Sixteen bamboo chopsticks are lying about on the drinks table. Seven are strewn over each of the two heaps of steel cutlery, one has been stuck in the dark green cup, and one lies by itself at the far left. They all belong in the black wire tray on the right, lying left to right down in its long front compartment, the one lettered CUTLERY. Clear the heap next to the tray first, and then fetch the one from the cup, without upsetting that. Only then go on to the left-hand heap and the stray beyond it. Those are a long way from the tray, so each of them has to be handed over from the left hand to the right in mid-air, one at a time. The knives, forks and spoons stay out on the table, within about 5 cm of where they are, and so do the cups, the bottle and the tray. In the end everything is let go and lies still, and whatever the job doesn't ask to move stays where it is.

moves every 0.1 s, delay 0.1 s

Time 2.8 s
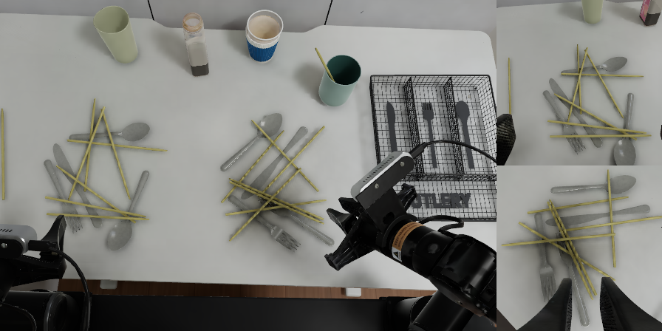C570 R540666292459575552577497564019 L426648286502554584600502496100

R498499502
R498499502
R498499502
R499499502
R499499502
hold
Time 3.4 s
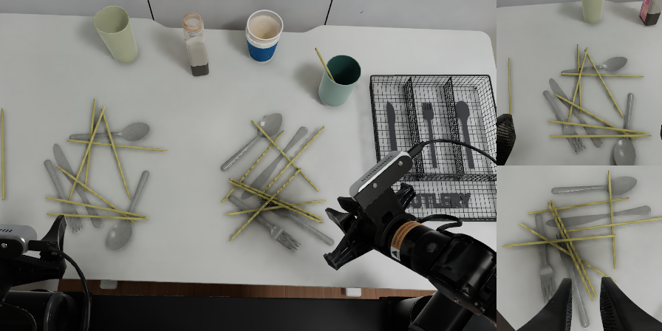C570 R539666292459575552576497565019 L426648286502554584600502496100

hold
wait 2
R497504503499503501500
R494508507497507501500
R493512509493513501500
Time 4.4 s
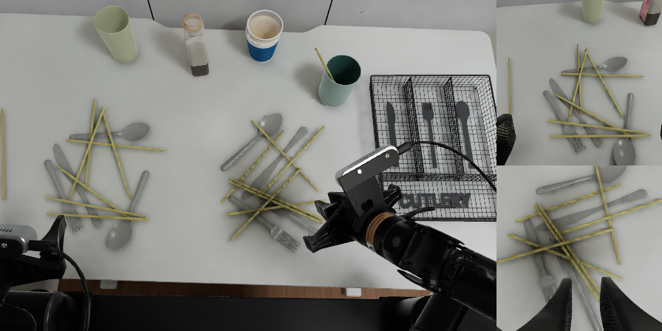C570 R536671296468580552588504548019 L426648286502554584600502496100

R495514510488523500500
R496515509488523500500
R496515509488523499500
R496514509489522499500
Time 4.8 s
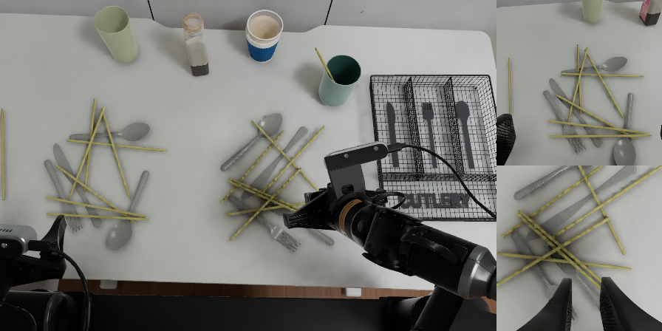C570 R533677300480586547597509524019 L426648286502554584600502496100

R496514508489522499500
R497515508488523500500
R497515507487524500500
R498515507487525500500
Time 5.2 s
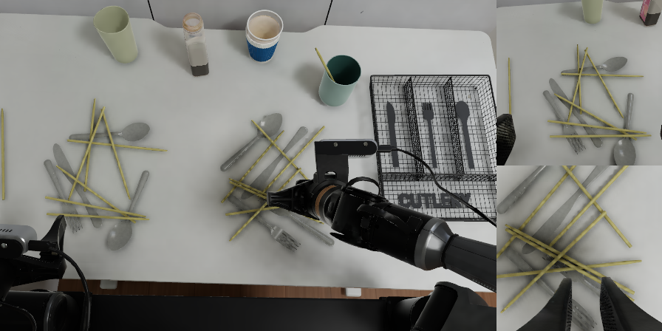C570 R530681303490591540599511501019 L426648286502554584600502496100

R498515507486525499500
R498516506486525499500
R498516506486524499500
R498515505487524500500
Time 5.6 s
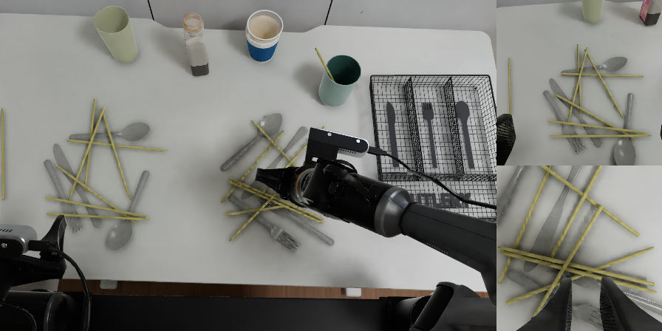C570 R527686307498595530596510475019 L426648286502554584600502496100

R498515505487524500500
R497514505486524499500
R498513504487522499500
R500509501490517499500
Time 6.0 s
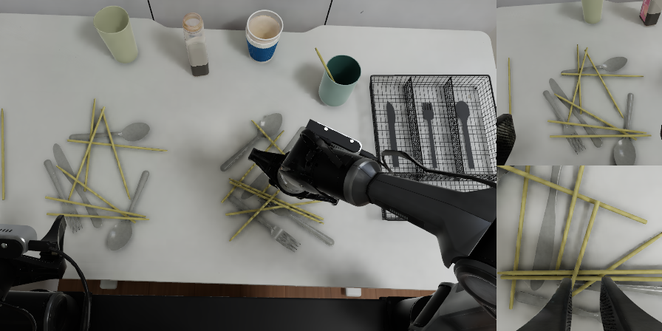C570 R524691310503598517587506451019 L426648286502554584600502496100

R501508500492513499500
R501506499493511499500
R501506500493510499500
R501506500494509499500
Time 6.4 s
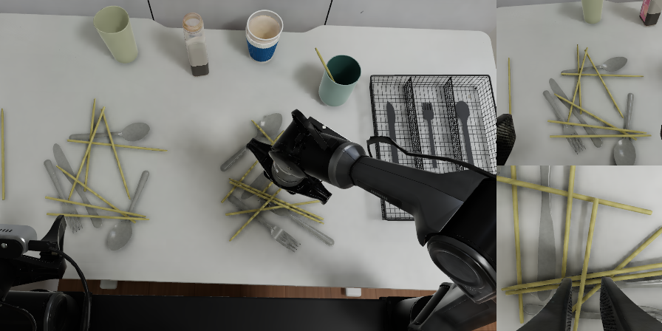C570 R523694311504599510580503440019 L426648286502554584600502496100

R501506500494509499500
R501506499494509499500
R502503498495507499500
R503501496496505499500
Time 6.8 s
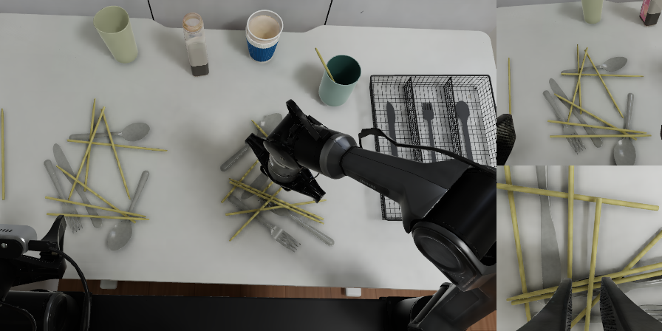C570 R522696313505600506576501435019 L426648286502554584600502496100

R504500496497503499500
R504499496497503499500
R504499496497503499500
R504499496497502499500
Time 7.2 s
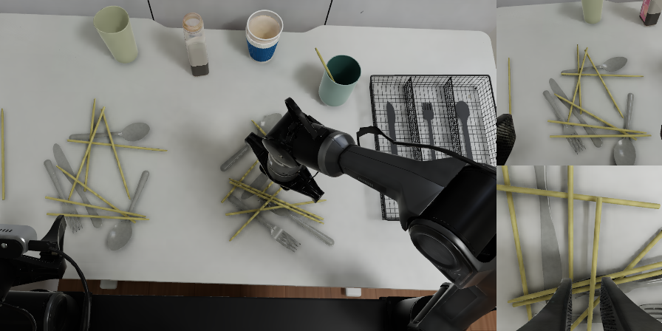C570 R522697313505600506575500433019 L426648286502554584600502496100

R504500496498502500500
R502500497
R501500498
hold
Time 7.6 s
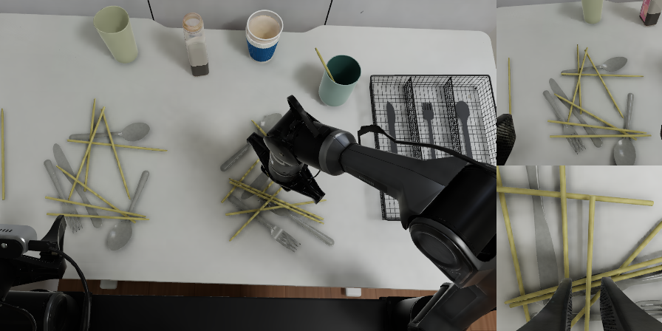C570 R522697312505600503573499432019 L426648286502554584600502496100

hold
hold
hold
hold
hold
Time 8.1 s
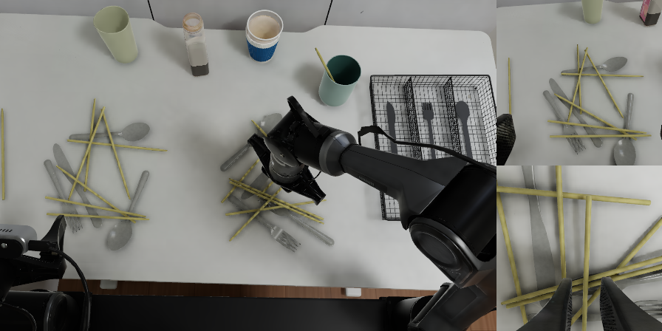C570 R523697312505600503573498432019 L426648286502554584600502496100

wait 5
R501513501
R502526501500501500500
R501537501
R501544501
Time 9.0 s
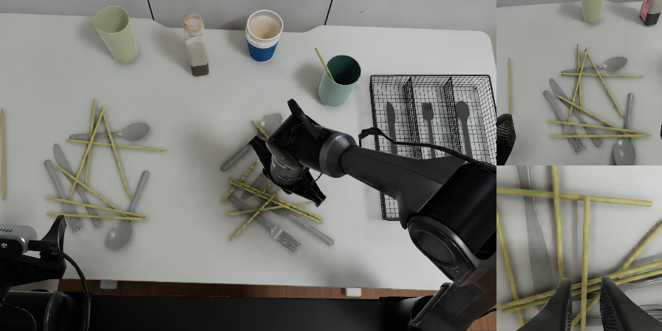C570 R523700311505600503573499431019 L426648286502554584600502496100

R501532501
R501518501
R502507502
R503505501
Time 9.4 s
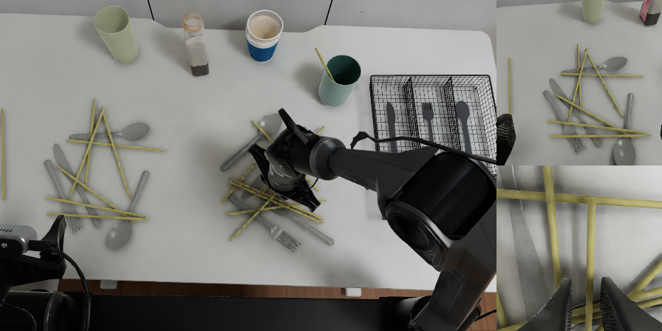C570 R522709311504600503572500430019 L426648286502554584600502496100

R503505501
R503505501
R502504500
R501503500
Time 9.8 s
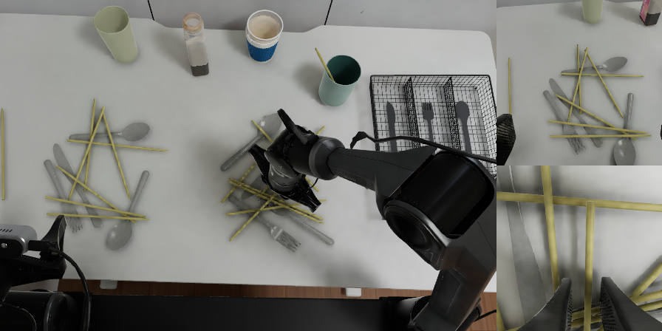C570 R523709311505600503572499431019 L426648286502554584600502496100

R501501500499500499482
R500500500500500500482
hold
hold
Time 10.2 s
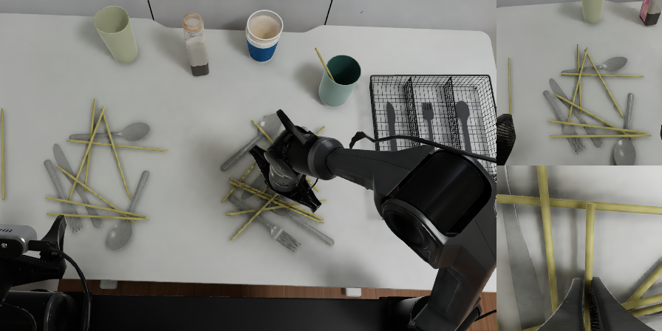C570 R523710311505600503572498431004 L426648286502554584600502496100

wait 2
R500495500
R499491500
R499479500
R499467500
R499458501
R498454500
